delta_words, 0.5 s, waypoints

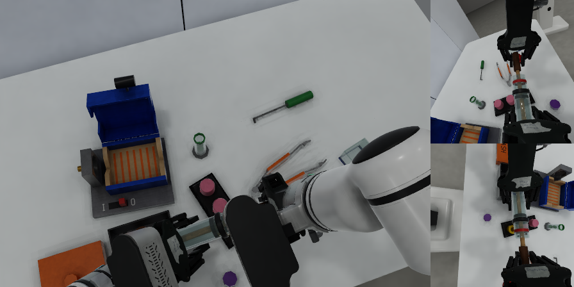R 80 557 142, -15 96 22, -35 -26 90, 18. L -31 593 107, 51 71 49, 37 33 -87, 34. Camera 679, 0 92 40, 100 0 0

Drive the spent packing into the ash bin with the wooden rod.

R left 1 tipaway 0 close 13 L tipaway 0 close 14
